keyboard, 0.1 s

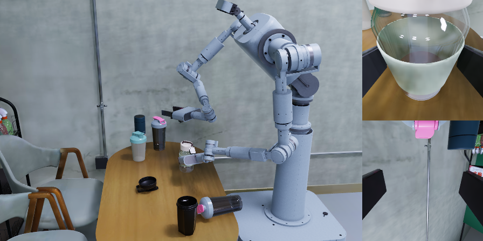R -69 720 2135, -76 8 65, -65 -2 -76, 88. L 35 909 1886, -30 42 86, 94 -1 34, 88. Camera 985, 0 34 94, 100 0 0

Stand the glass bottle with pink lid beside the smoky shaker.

L> d5 r16 s11
